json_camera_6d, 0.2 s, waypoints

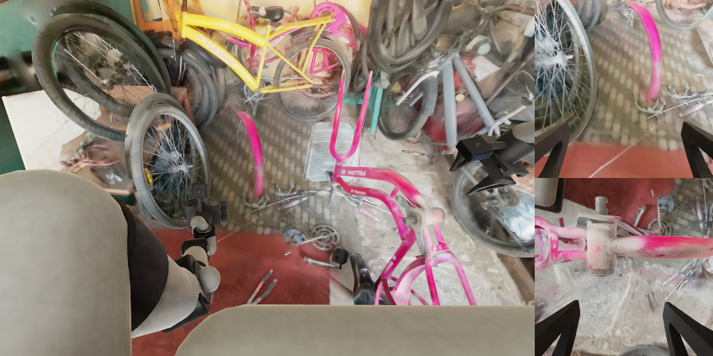R 445 3 598, -32 60 73, -17 -80 58, 63. L -193 75 876, 2 -44 90, 100 1 -2, 90. Base. Camera 1139, -1 -69 -72
{"right": {"position": [0.445, 0.003, 0.598], "rotation": [-0.933, -0.055, -0.356, -0.174, -0.797, 0.579], "gripper": 0.063}, "left": {"position": [-0.193, 0.075, 0.876], "rotation": [-0.002, -0.900, -0.436, 1.000, 0.005, -0.016], "gripper": 0.090}, "base": [0.000, 0.000, 0.000]}

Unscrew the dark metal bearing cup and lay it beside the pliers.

{"right": {"position": [0.445, 0.003, 0.598], "rotation": [-0.933, -0.056, -0.354, -0.172, -0.797, 0.579], "gripper": 0.063}, "left": {"position": [-0.193, 0.075, 0.876], "rotation": [-0.001, -0.900, -0.436, 1.000, 0.006, -0.016], "gripper": 0.089}, "base": [0.007, -0.007, 0.010]}
